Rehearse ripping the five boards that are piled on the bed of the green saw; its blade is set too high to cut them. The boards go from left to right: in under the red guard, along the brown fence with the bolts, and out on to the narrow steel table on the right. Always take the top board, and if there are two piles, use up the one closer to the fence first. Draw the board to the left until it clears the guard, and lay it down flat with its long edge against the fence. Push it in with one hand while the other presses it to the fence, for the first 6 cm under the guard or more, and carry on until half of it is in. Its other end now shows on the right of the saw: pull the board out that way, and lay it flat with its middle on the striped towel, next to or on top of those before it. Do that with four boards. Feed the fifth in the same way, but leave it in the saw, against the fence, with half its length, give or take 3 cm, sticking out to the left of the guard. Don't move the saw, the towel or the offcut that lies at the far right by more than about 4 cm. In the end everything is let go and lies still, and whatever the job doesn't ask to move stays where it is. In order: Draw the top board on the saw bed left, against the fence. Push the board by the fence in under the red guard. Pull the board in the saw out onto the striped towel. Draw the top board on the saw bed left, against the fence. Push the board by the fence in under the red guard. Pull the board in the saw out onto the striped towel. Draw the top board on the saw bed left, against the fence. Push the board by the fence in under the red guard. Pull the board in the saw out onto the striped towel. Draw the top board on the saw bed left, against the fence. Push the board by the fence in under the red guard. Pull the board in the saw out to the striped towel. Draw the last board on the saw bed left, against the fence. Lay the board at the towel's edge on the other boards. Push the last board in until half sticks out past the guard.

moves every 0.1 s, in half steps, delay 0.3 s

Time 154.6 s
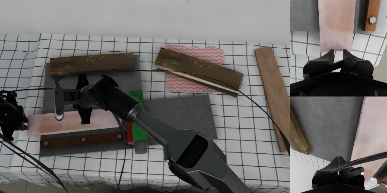C565 R440704341450582527511537408000 L403708324510599502513501401017

R492510505 L482496499
R496506502 L486496501
R498504502 L490496501
R498504502 L490496501
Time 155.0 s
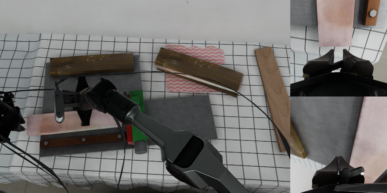C565 R439707341451583527512538408000 L401708323509600502513500401017

R498504502 L490496501
R498504502 L492496501
R500504500 L496498500
R502506498
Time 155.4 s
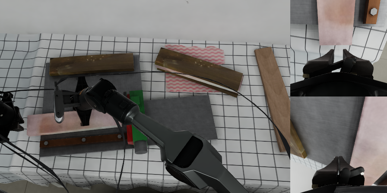C565 R439707341450582528511538408000 L400708323508600502513501401017

R500504498
hold
hold
hold
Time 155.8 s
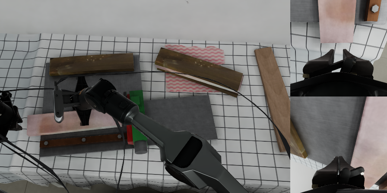C565 R438707341450582528511538408000 L399708323508600502513501401017

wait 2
R496516502502502500500 L500510500
R490532503 L500518500
R490536503 L502526502
R492532501 L504530502
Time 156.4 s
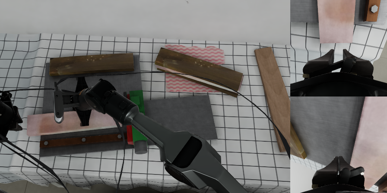C565 R438708341451582528511538408000 L400708323508600501512500401017

R496514500 L512524501
R498506498 L516518501
R500500474 L522510498
R502500452 L524506498
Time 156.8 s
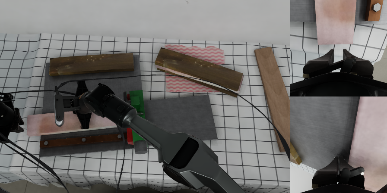C565 R438714341452583528511538408000 L400712323508600500513499401017

R502500446 L524504496
R500498448 L522502494
R503498468 L519500492
R506500479 L517498491
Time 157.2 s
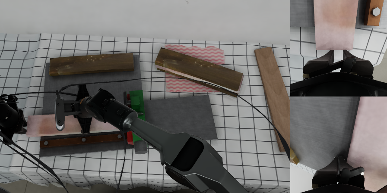C565 R438714336452582529510539408000 L402713322508600499512498401017

R525506486495502492500 L536498495
R543508490495504484500 L556500499
R558512493492508479500 L570500502
R570514496492510473500 L576500502
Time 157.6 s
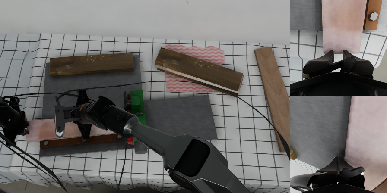C565 R439712334451582531510540409000 L404713321507600501512500401017

R574514498492510471500 L576500502
R576514498492510471500 L577502504
R576514500492512471500 L575500504
R576514498492512473500 L575500504
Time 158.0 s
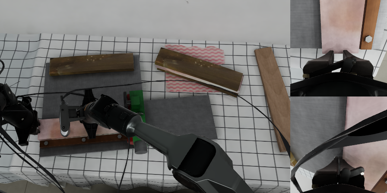C565 R448712334462587531510537408000 L415713322507600500512499401016

R558496517494508480500 L562500503
R539478535495504488500 L552500502
R524450520494502499500 L548500500
R512428501495500508500 L550498500
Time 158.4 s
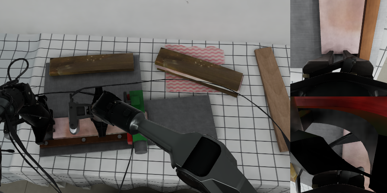C565 R458713335476592530510534406000 L426713323507600500512499401016

R509420485493500515500 L550498500
R504406478496500518500 L550498500
R506406475494500519500 L548498502
R508410473493500517500 L548498504
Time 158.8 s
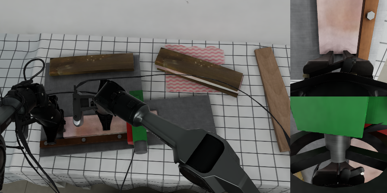C565 R461705337475593528508531405000 L433713322507600499512498401016

R508438481495500510500 L537498507
R514440481493500511500 L539498507
R522434480493500513500 L543500506
R526420476491500515500 L549500506
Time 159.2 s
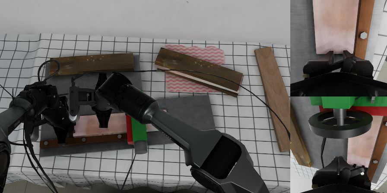C565 R460690333466590526505530405000 L440713322507600499513498401016

R542422478491502515514 L555500506
R558434479489502515507 L561500505
R575460484489502511500 L535474507504500498506
R581476489489502509500 L507446509504500498506
